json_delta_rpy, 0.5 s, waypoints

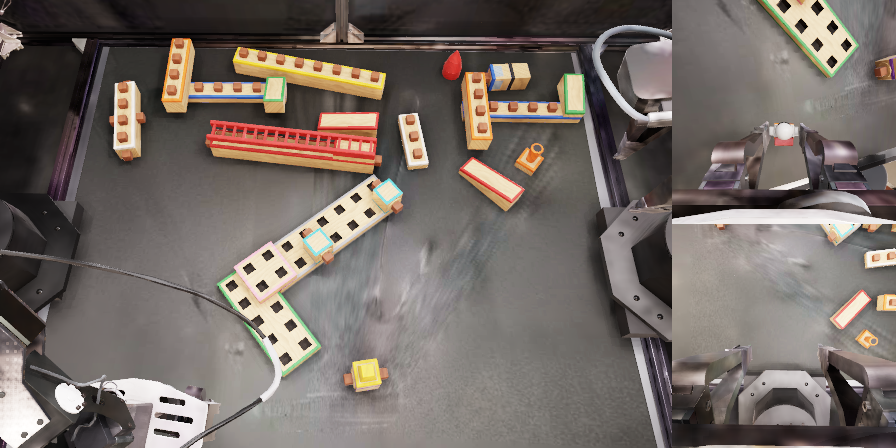R -4 -278 287, -1 31 -95, 100 2 -1, 54. L -194 166 76, 15 -27 -95, -15 -96 25, 28. Camera -254 2 729, 41 0 -91, 1 -100 0

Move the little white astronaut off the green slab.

{"right": {"position": {"x": 0.2, "y": 0.0, "z": 0.2}, "grip": 0.78}, "left": {"position": {"x": -8.8, "y": 3.5, "z": 1.6}, "rotation": {"roll": 5.1, "pitch": -16.0, "yaw": -41.2}, "grip": 0.00}}
